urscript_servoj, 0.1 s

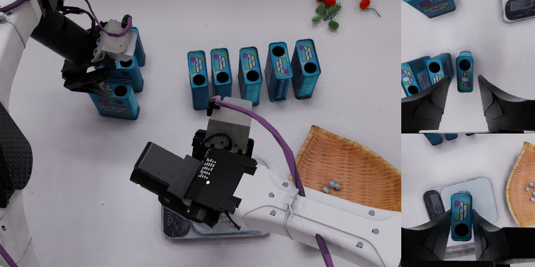R joints 65 109 90 -59 40 72, 240 17 129, 65 -13 -75, -19 -98 0, 35. L joints -2 126 118 -87 37 98, 410 225 134, -8 -59 -80, -99 12 1, 55. Camera 1 13 855, 39 5 -92, 4 -100 -4
servoj([1.1265, 1.9049, 1.5733, -1.0301, 0.7019, 1.2543]) # right
rq_move(153) # right
servoj([-0.0304, 2.2056, 2.0617, -1.5149, 0.6385, 1.7021]) # left
rq_move(95) # left

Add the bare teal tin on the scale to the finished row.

servoj([1.1248, 1.9065, 1.6021, -1.0605, 0.6969, 1.2499]) # right
rq_move(177) # right
rq_move(98) # left
